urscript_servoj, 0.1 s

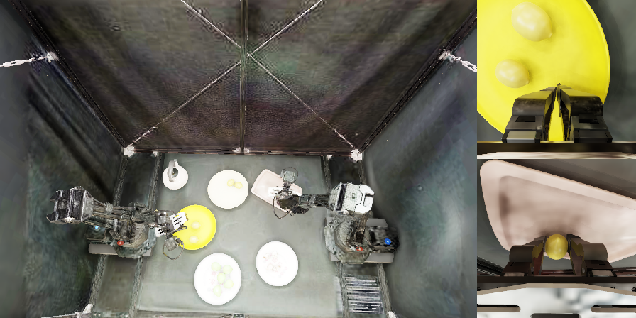R joints -21 15 39 -54 45 125, 222 -204 17, 56 -15 -82, 22 97 -2, 28. L joints 9 -18 74 4 13 70, 38 263 16, 6 -34 -94, -41 85 -34, 0. Camera -233 1 1252, 45 1 -89, 3 -100 0
servoj([-0.3585, 0.2677, 0.6823, -0.9396, 0.7791, 2.1861]) # right
rq_move(120) # right
servoj([0.1643, -0.3089, 1.2955, 0.0620, 0.2230, 1.2220]) # left
rq_move(255) # left

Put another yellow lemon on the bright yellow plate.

servoj([-0.3590, 0.2677, 0.6822, -0.9391, 0.7782, 2.1856]) # right
rq_move(255) # right
servoj([0.1619, -0.2943, 1.3071, 0.0727, 0.2387, 1.2081]) # left
